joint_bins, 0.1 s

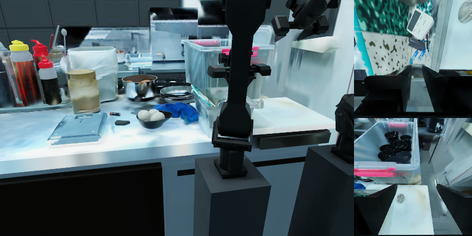R joints 0 70 74 -44 1 -1, 354 -173 281, 76 -1 -65, 0 -100 2, 86. L joints -25 83 67 -73 -1 -25, 221 68 126, 3 0 -100, 0 -100 0, 22. Camera -449 378 335, 91 -16 -38, -17 -98 -1

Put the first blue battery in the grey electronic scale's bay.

128 128 128 128 128 128 255 128 133 123 135 127 128 67
